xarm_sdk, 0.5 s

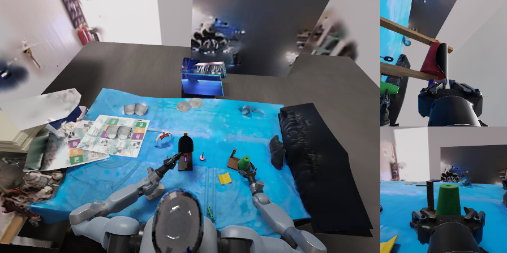R 548 -424 76, 96 17 -21, 17 -98 0, 92. L 490 45 257, 63 -69 36, 2 48 88, 12. Camera -56 -20 1242, 62 1 -79, 6 -100 3
right.set_servo_cartesian([548.0, -424.1, 76.1, -179.2, -77.9, 9.3])
right.set_gripper_position(757)
left.set_servo_cartesian([490.0, 45.2, 256.7, 67.5, 18.2, 35.0])
left.set_gripper_position(99)

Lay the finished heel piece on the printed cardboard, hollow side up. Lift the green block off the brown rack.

right.set_servo_cartesian([560.1, -425.6, 73.6, -179.5, -77.9, 9.2])
right.set_gripper_position(754)
left.set_servo_cartesian([495.5, 39.4, 259.1, 67.6, 18.3, 35.0])
